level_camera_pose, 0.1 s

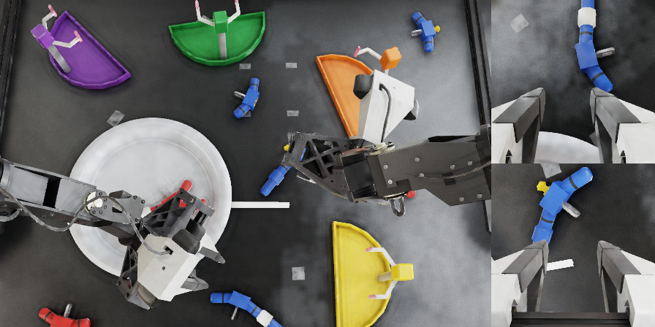R 111 717 204, -19 94 28, 91 27 -30, 37. L -48 723 56, 63 73 -28, -56 17 -81, 34. Camera 802, 0 96 28, 100 0 0
R528679301481594528591527470037 L488681264563573472444517419034

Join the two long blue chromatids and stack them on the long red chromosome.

R521681301497594535589518459038 L487683260563575481460511409034
